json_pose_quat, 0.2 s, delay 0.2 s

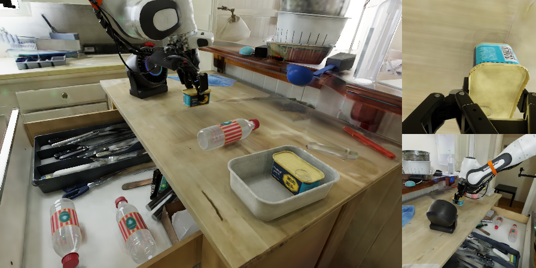R 734 -108 57, 28 -6 -96, 16 99 -2, 54. Camera 192 -631 312, 65 59 -47, 69 -72 4
{"arm": {"position": [0.734, -0.108, 0.057], "rotation": [0.142, 0.077, 0.987, -0.019], "gripper": 0.054}}

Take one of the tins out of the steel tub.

{"arm": {"position": [0.740, -0.102, 0.040], "rotation": [0.155, 0.065, 0.986, -0.010], "gripper": 0.014}}
